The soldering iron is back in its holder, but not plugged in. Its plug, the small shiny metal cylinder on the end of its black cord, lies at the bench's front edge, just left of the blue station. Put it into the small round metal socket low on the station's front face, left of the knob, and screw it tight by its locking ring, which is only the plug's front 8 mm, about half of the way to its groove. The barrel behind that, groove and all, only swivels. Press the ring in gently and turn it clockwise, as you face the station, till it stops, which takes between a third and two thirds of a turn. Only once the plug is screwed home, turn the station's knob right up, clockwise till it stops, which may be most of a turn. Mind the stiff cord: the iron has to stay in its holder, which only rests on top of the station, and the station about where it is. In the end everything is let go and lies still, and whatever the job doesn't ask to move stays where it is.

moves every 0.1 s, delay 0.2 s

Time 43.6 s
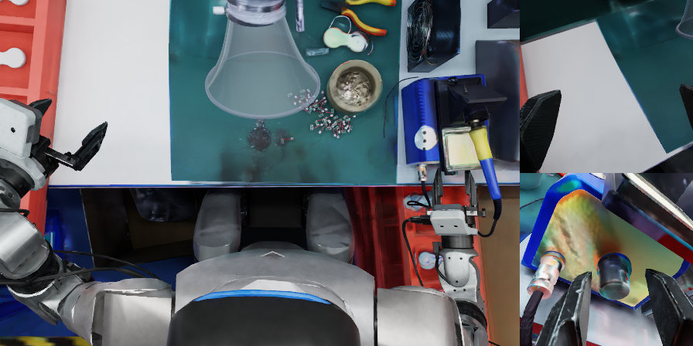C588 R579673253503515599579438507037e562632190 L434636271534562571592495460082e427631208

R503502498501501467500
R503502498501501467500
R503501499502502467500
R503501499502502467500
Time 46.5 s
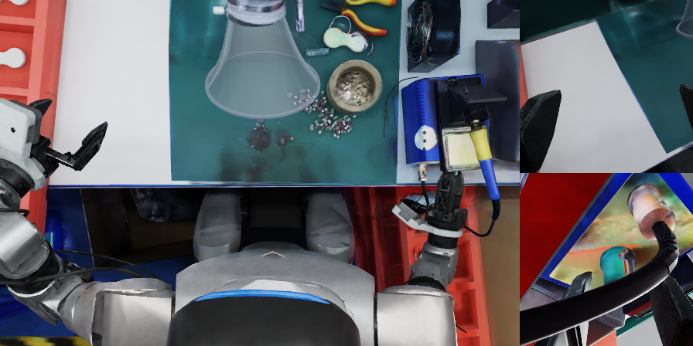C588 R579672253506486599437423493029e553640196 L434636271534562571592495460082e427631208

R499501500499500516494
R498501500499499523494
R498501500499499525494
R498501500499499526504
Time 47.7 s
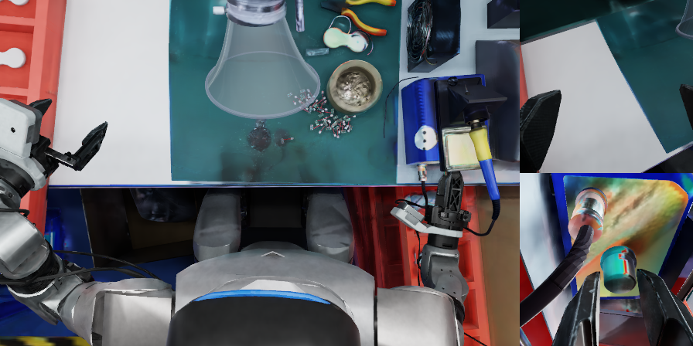C588 R580673253512500599502400499024e557635189 L434636271534562571592495460082e427631208

R497500500499500526500
R497500500499500526500
R498500500499499526500
R497500499499499526500
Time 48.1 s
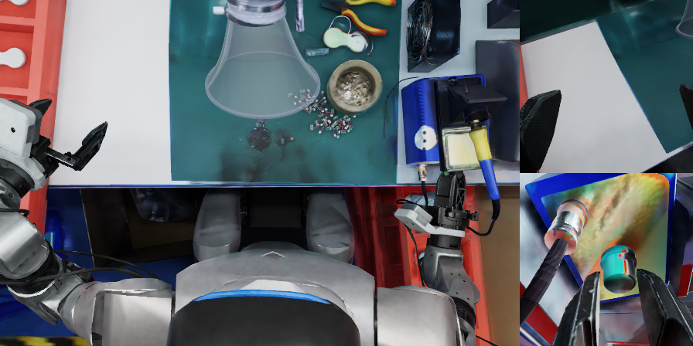C588 R580673253511506599530405502024e559633188 L434636271534562571592495460082e427631208

R497500499499499526500
R498499500499499526500
R498499499499499526500
R497499499498499526500
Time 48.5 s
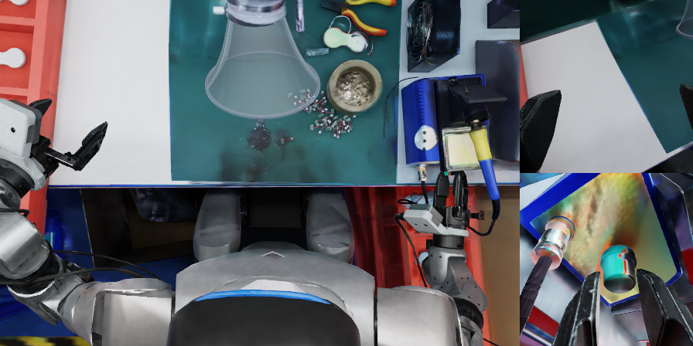C588 R580674253509511599559420504024e561633189 L434636271534562571592495460082e427631208

R498499500498499525500
R498498500499499525500
R498498499500499525500
R499498499500499525500
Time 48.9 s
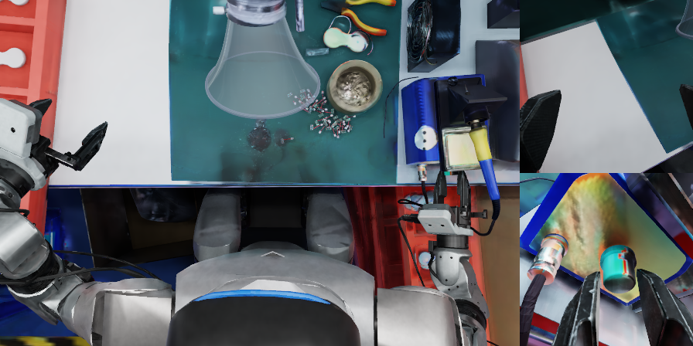C588 R580674253505516599578438506024e562633191 L434636271534562571592495460082e427631208

R499498499500499525500
R499498499500499516500
R499498500501499507500
R499498500
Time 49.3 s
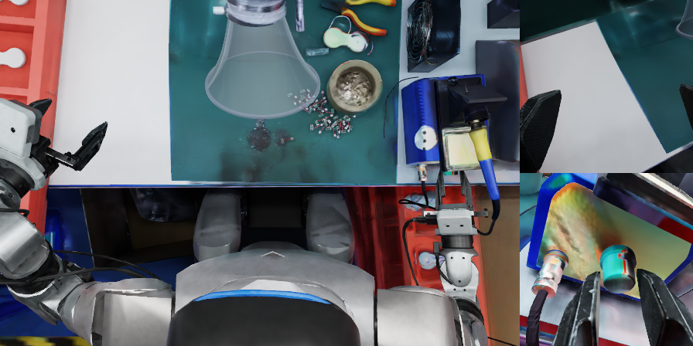C588 R580675253500519598592461507024e563633192 L434636271534562571592495460082e427631208

R499498500
R499498500
R499498499
R499498500
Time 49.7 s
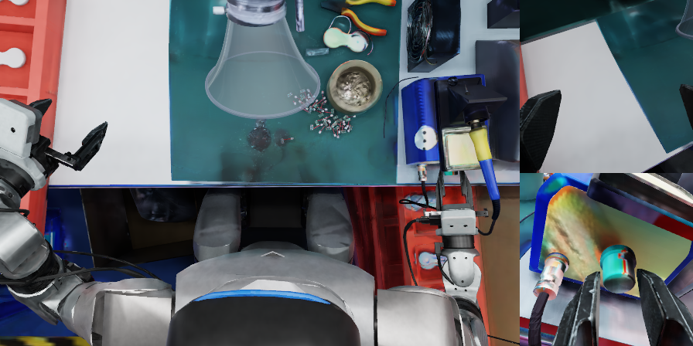C588 R580675253500518598592462507024e563633192 L434636271534562571592495460082e427631208

R499498500
R499498500
R499498500
R500497499499500500514
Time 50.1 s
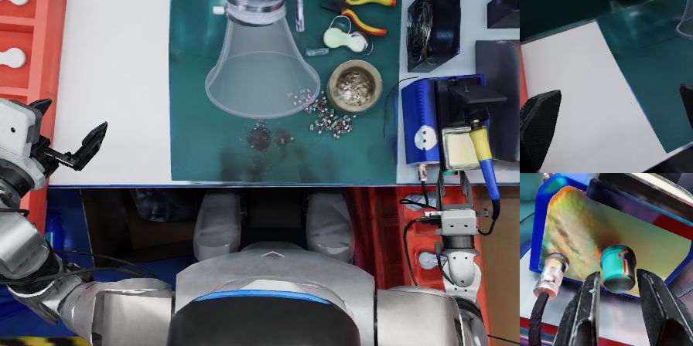C588 R580675253500518598592462507024e563633192 L434636271534562571592495460082e427631208

R500497499498500500514
R502500500498501490509
R503504501498501479500
R503504500499501471500
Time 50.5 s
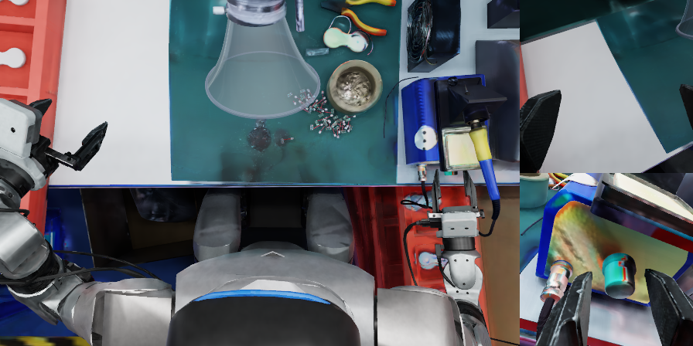C588 R579673253499518598592461508037e563632190 L434636271534562571592495460082e427631208

R503504499500501469500
R504503499500501468500
R506502499500501468500
R506501499501502468500
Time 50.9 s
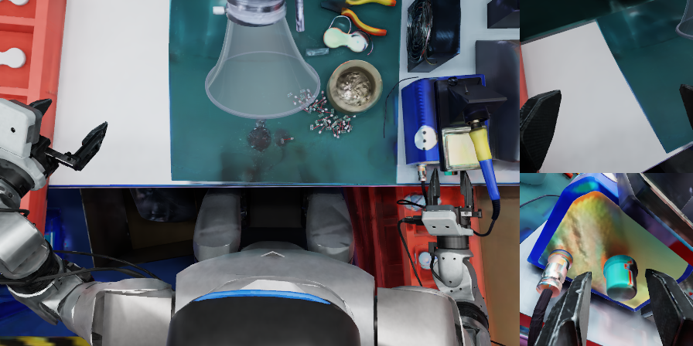C588 R578673253504515599574433507037e562631189 L434636271534562571592495460082e427631208

R506501499502502467500
R506500499502502467500
R506499499502502466500
R506498499502502467500
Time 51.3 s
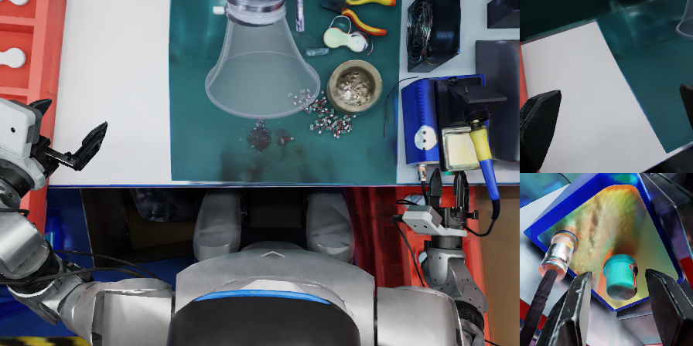C588 R578673253508509599546412505037e560632188 L434636271534562571592495460082e427631208

R506498499502502467500
R506498499502502466500
R505497500503501466500
R503497501503501466500
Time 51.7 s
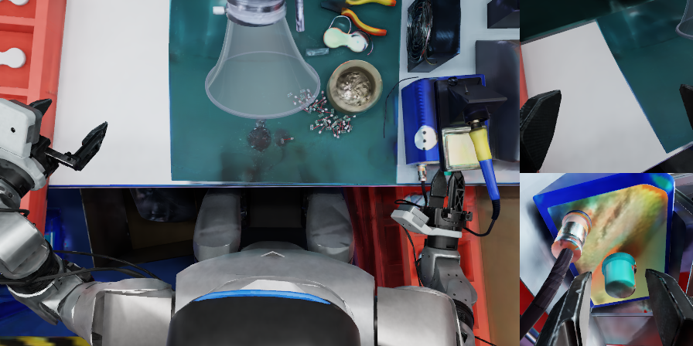C588 R579673252511503599513401502037e558634187 L434636271534562571592495460082e427631208

R503498500502501467500
R502498499502501467500
R502498500502500467500
R501498500502500467500
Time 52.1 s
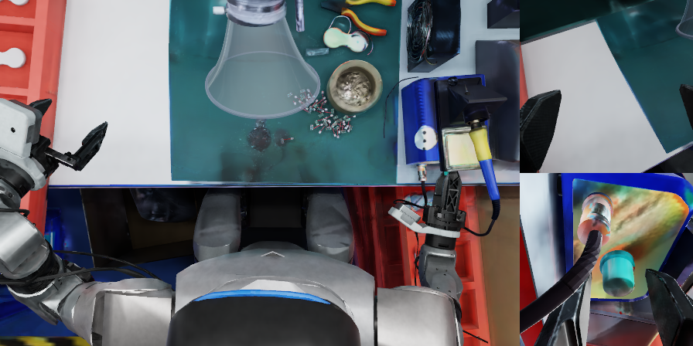C588 R579673253511495599477403497037e556636190 L434636271534562571592495460082e427631208

R501498499502500466500
R500498498502500477500
R501498498501500487500
R501498498500500494500
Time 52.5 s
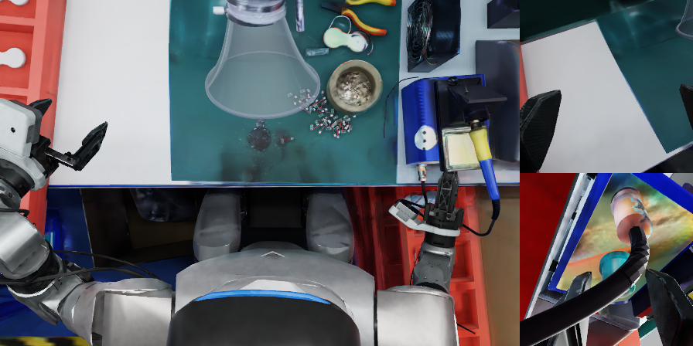C588 R579673253508488599447415494037e555638193 L434636271534562571592495460082e427631208

R500497500501500496500
R500497500501500496500
R500497500501500496500
R500498500
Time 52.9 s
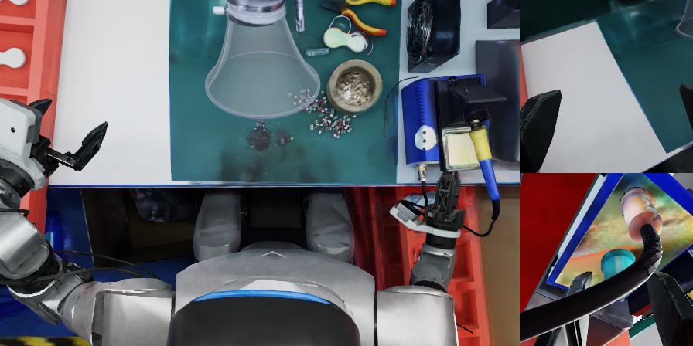C588 R579673253508488599445417494037e554639194 L434636271534562571592495460082e427631208

hold
hold
hold
R500501501500500500480
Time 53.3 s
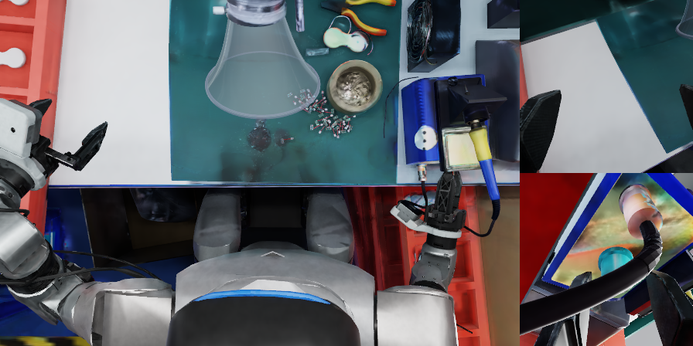C588 R579672253507487599443418494037e554639194 L434636271534562571592495460082e427631208

R500501501500501500480
R501502501500501508489
R500500500500500516494
R500500500499500523494
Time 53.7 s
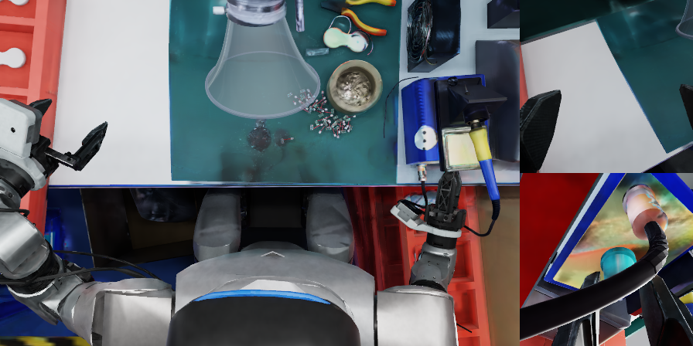C588 R579672253508488599443418495024e554639193 L434636271534562571592495460082e427631208

R499500501498500525494
R499501501498500524504
R499500501499499524500
R499500501500499524500
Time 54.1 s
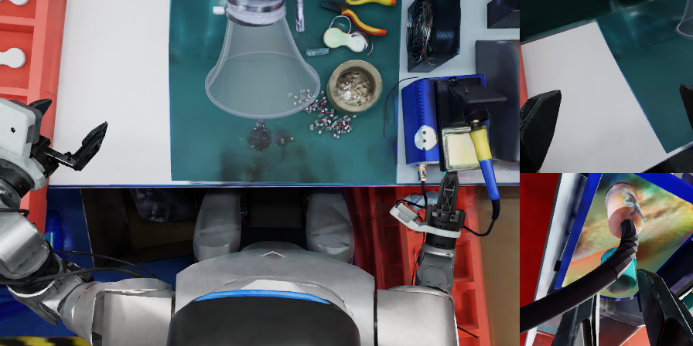C588 R580673253511493599467406497025e555637190 L434636271534562571592495460082e427631208

R499500500499499525500
R499500500499500525500
R499500500499500525500
R499500500499500525500
